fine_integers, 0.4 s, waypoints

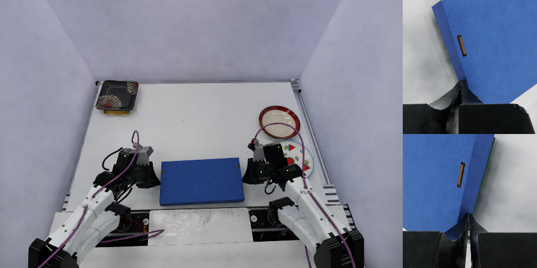R 147 -186 73, 35 52 -78, 24 -86 -46, 0. L 145 168 71, 37 -54 -76, -22 -84 49, 0. Camera -158 4 953, 51 -2 -86, -3 -100 1
14722,-18616,7299,-25493,-1897,-5542,0,14548,16833,7134,25169,-1474,5773,0

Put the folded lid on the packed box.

15539,-16538,6714,-24417,-2220,-5645,0,15407,15106,7499,24099,-1667,5937,0
